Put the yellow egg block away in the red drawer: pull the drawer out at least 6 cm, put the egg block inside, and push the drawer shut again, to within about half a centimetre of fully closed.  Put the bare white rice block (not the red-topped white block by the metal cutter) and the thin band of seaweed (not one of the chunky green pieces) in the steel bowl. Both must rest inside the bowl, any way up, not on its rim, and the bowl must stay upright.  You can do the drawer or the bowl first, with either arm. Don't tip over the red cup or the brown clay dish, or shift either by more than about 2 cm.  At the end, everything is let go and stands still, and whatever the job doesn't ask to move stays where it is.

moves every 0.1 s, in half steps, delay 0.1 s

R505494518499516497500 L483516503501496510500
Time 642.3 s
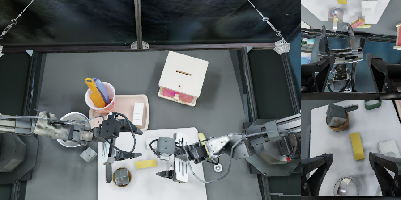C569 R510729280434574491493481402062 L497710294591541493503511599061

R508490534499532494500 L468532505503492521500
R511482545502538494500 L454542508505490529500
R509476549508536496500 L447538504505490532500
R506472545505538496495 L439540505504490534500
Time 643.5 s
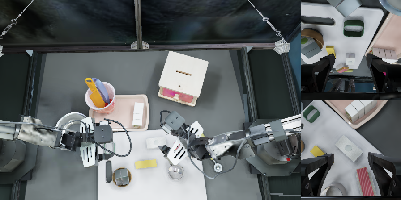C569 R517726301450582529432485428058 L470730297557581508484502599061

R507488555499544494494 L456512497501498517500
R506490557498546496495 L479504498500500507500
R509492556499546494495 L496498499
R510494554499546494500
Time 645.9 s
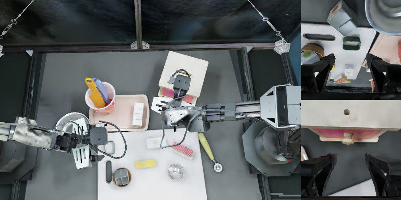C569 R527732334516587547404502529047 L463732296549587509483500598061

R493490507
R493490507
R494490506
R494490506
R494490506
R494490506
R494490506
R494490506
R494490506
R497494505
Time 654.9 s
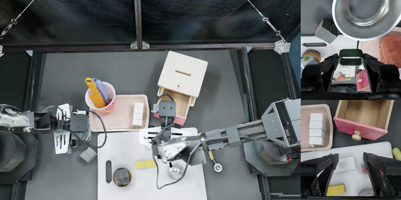C569 R515720307504588548400502505042 L449726306551586505494497600045

R494504484498470496500 L421520522495502504490
R493506481498466496500 L443540517495500504490
R491506477498460496500 L463562512495498504490
R489506476498456496500 L489576505495498504490
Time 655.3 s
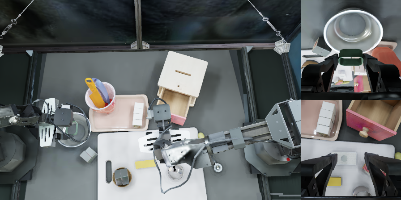C569 R513720304495589546401503484046 L437729311551586505497496600045

R488506475498456496500 L506582502493496503490
R488504475498456496500 L513580499495496504490
R489506473496454495500 L513578499495494504490
R489508473496456495500 L503556495495496504490
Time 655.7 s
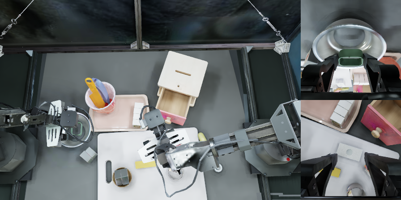C569 R510720299485589542410505457046 L440740313551586504498496600045

R489510473495456497500 L494538491492494504490
R490512475495456497500 L489524488492496504514
R490512475495456497500 L489518488494496506511
R490516475496456495500 L488514490496498507508
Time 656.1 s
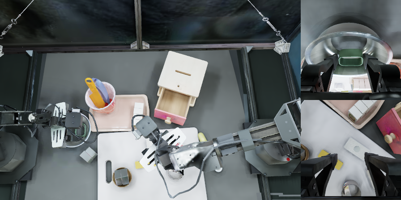C569 R507720295476591534426506433046 L441745313551586504496497600051

R491518477496456495500 L488514490497500505500
R493520478495458497500 L480484487
R492522480495458497500 L471456483
R493522486495464497500 L467434481498504503500
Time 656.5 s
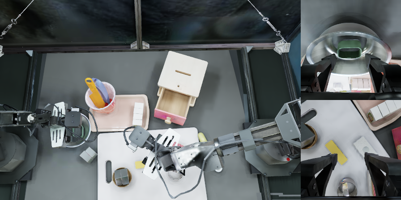C569 R504723289469592523452506412046 L440741312551586504493500600055

R495520489495470497500 L471428486501506506500
R497522493495474497500 L476426489502504504500
R501520498496484495500 L486450493
R501524498496484495500 L512464479
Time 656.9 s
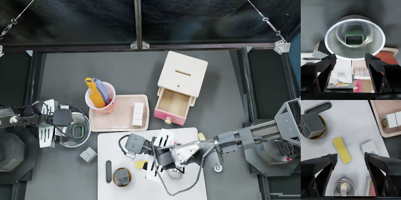C569 R503724287466593516468504405046 L436730310551586503495499600055

R499528497496480495500 L536466464
R501530496496478495500 L546464452501506503500
R501530498498484496500 L538474460501506503500
R502530497498486496500 L531482470
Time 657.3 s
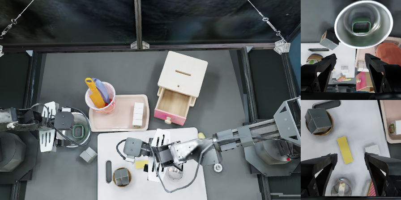C569 R502725285465593510481503402046 L441723304551586503495499600055

R502532497497484493500 L528488475
R503530499497484493500 L528490475
R502528501496488495500 L524492478
R502526501498492496500 L519494482
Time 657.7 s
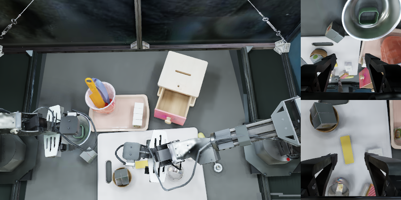C569 R501727284465594505493503400046 L446720301551586503495499600055

R503524502498494496500 L514496486
R503528499497488493500 L509500489
R502530497497482493500 L504504493
R501530496496480495500 L503504495
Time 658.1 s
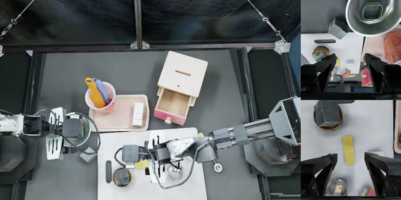C569 R501729283466594502502503400046 L448719299551586503495499600055

R498526496496484495500 L502504497
R500524500498492496500 L502504497
R498516503 L502506497
R497512505 L502506497
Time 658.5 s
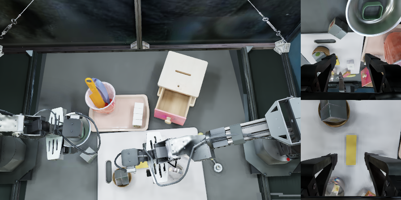C569 R501731282468595498512502401046 L448719299551586503495499600055

R497512505 L502504497
R498512506 L502504497
R498510506 L502504497
R498510503 L502504497
R498510503 L502504497
R498510503 L502504497
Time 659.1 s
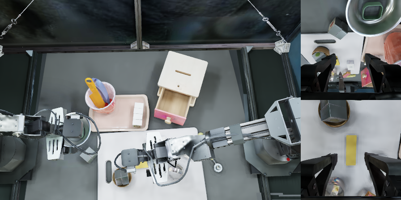C569 R501731282468595498513502401046 L448719299550586503495499600055

R498510503 L501502496
R498510503
R499508504
R498506503
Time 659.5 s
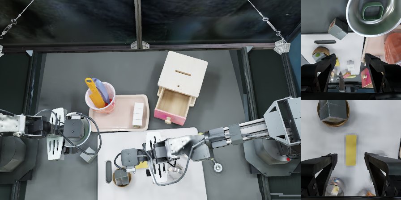C569 R501732282468595497512501401046 L448719299550587503496499600055

hold
hold
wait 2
R500522500
R500538500
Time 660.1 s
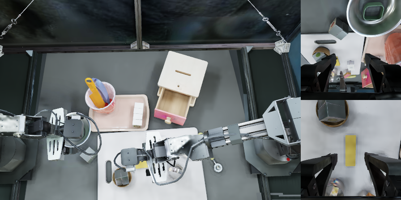C569 R500733282468595497512501401046 L448719299550587503495499600055

R503546499
R510546499
R512538500
R512534500
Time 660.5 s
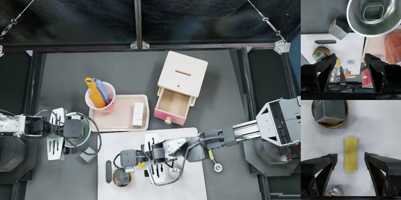C569 R499739282467594497512501401046 L448719299550587503495499600055

R512530500
R512528500
R512526500
R512522500
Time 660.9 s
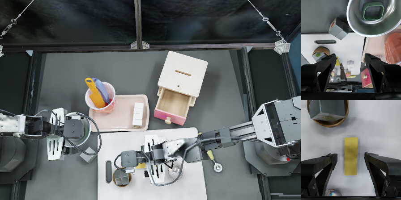C569 R499742282467594497512501401046 L448719299550587503495499600055

R512520500
R512520500
R513518502
R513512502
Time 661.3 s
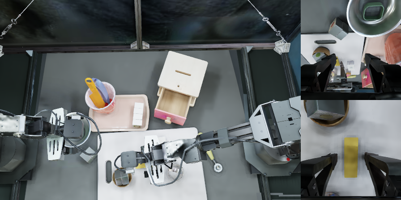C569 R499744282467594497512501401046 L448719299550587503495499600055

R513510502
R512510500
R512510500
R512508500
R512506500
R512508500
R510506499
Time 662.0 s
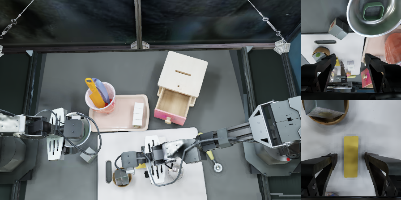C569 R500745282468595497512501401046 L448719299550587503495499600055

R506504499
hold
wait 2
R503508499498500499494
R503514499498500499494
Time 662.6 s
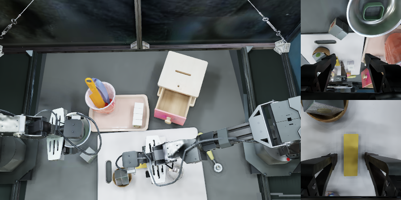C569 R500746282468595497512501401045 L448719299550587503495499600055

R500512500500500500466
R502510501500500500469
R503508502501498498481
R506510502501500498486
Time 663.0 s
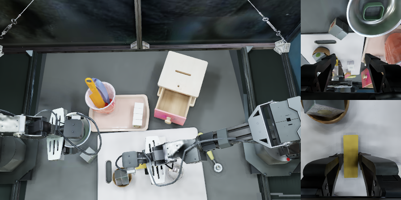C569 R500746282467594496511500401024 L448719299550587503495499600055

R506508502501500498486
R506508502501500496486
R508480503
R508452503
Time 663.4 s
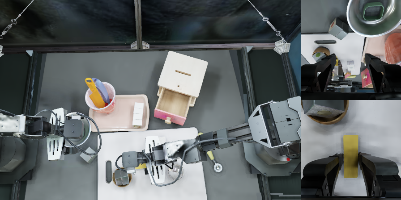C569 R500746282467594497511500401024 L448719299550587503495499600055

R506434509499506497490
R495420511498514503490
R495422518495528504490
R496426521494538501490
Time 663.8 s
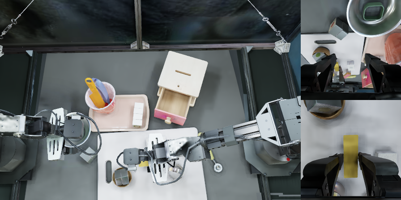C569 R503739283471596498505499400024 L448719299550587503495499600055

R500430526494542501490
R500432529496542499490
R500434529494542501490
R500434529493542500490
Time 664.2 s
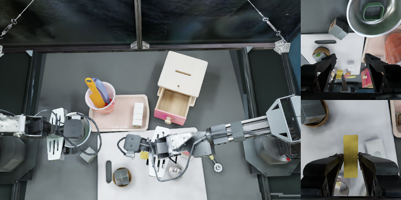C569 R505731287474597502479497402024 L448719299550587503495499600055

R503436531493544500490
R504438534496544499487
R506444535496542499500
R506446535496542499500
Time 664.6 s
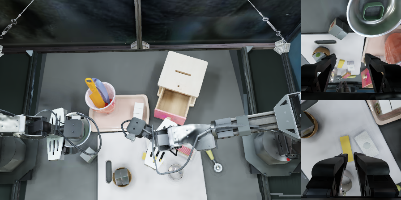C569 R507723292478597505452494412009 L448719299550587503495499600055

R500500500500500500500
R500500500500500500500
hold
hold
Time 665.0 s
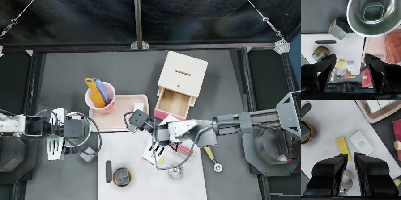C569 R508721295479598506444494417009 L448719299550587503495499600055

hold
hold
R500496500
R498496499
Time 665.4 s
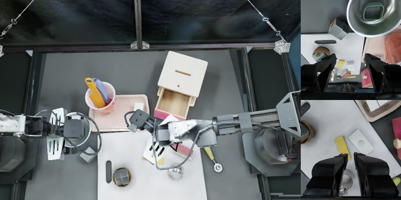C569 R508721295480598507443494418009 L448719299550587503495499600055

R497496501
R497496501
R497496501
R497496498
R497496498
R497496501
R497496501
R497496501
R497496498
R496496499
R497496501
R497496501
R497496498
R497496498
R497496501
R497496501
R497496501
R497496498
R497496498
R496510488503488502534
R495524478507474504534
R496538466509464504522
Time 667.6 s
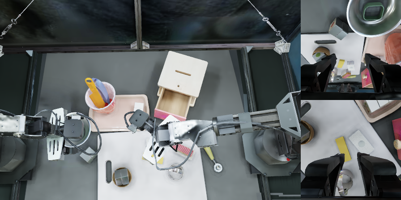C569 R508722294479597507446494416029 L448719299550587503495499600055

R501546462511462502505
R500550467511462502500
R502552472511462502500
R503554481509474501500
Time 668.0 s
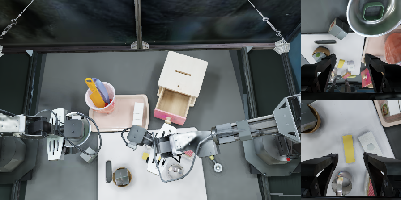C569 R507728289474596507466498406042 L448719299550587503495499600055

R504554486504486501500
R504550491503492499500
R504534493
R505528496
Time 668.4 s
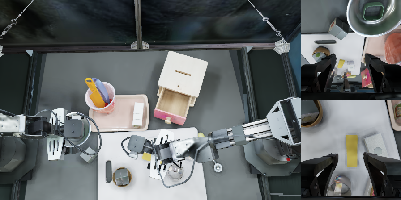C569 R506735287472596508474500403042 L448719299550587503495499600055

R507528497
R507528497
R506526499
R506528499
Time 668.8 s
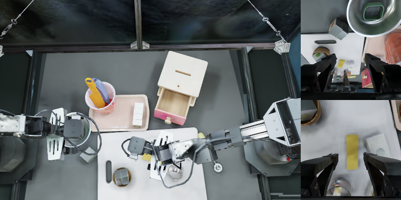C569 R506738287472596508474500403042 L448719299550587503495499600055

R506528499
R506524499
R507518500
R507512500
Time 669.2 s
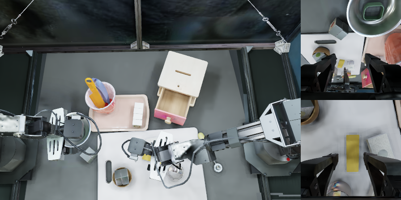C569 R506741287472596508475500403042 L448719299550587503495499600055

R507510500
R507510500
R506508499
R506508499
R506508499
R506508499
R506508499
R506508499
R504506498
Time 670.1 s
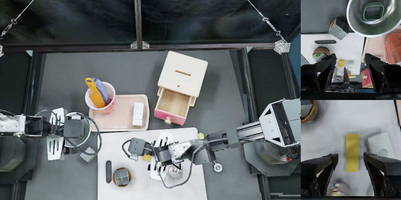C569 R507742287473596508475500403042 L448719299550587503495499600055

hold
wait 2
R502506501
R503512499
R502510501
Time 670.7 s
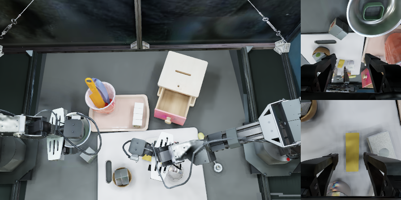C569 R507743287473596508475501403042 L448719299550587503495499600055

R502512501
R502512501
R502512501
R500512500
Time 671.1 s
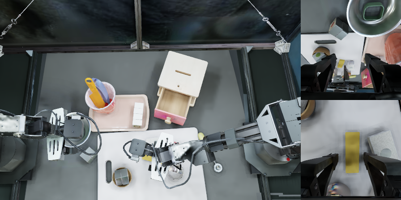C569 R507745287473596508475501403042 L448719299550587503495499600055

R502510501
R500508500
R502508501
R500506500
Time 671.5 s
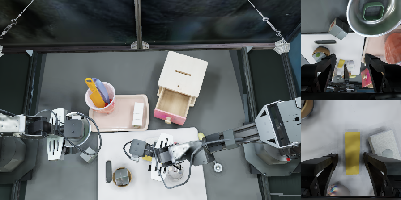C569 R507746287473596508475501403042 L448719299550587503495499600055

R502508501
R502510501
R500500500
R500500500500500500500
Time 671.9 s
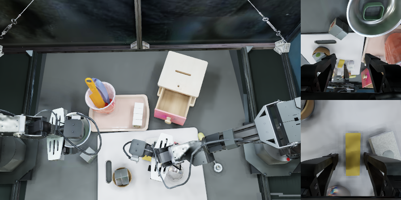C569 R507746286472596507475500403042 L448719299550587503495499600055

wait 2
R500502500500500500494
R500502500500500500494
R500504500500500500468
R502504501500500500471
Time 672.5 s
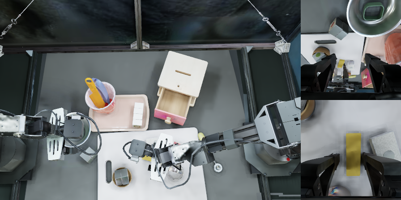C569 R507746286472596507475500403032 L448719299550587503495499600055

R502502501501500498483
R502502501501500498485
R502502504501500498485
R503502502501500498485
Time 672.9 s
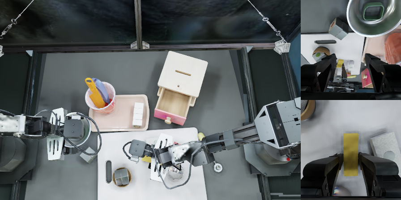C569 R506746286471596507475500403024 L448719299550587503495499600055

R503476502
R503448502
R501426506498506499490
R491410506495510504490
R493416514492522502490
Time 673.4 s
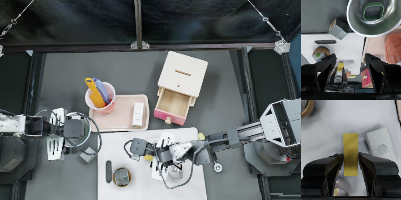C569 R509741287475597508473501404024 L448719299550587503495499600055

R495420523490534501490
R497424529488542500490
R497426529488544500490
R497428529488544500490
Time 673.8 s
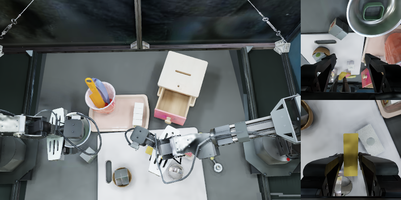C569 R510730289479598508455497411024 L448719299550587503495499600055

R499432531489542498490
R500436533489542498490
R502440537488544500490
R504444541488544500490
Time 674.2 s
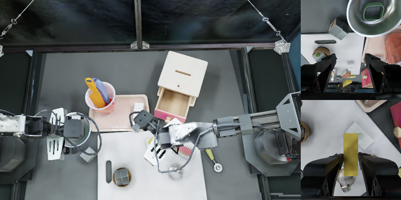C569 R511722294485599506433495426024 L448719299550587503495499600055

R505448544488544500490
R507454548489542498490
R509458549489542498490
R511464553490544501490 L526506500
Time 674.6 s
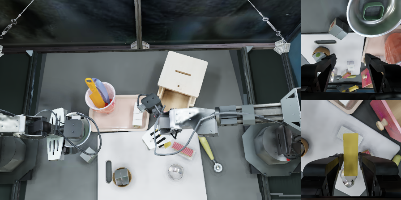C569 R514717301490599503416493447024 L448719299550587503495499600055

R511466555490544501490 L552512501
R511472553491538499490 L575514502500498500500
R510476550491534499490 L584512503
R507478543493530500490 L587512502501496498500
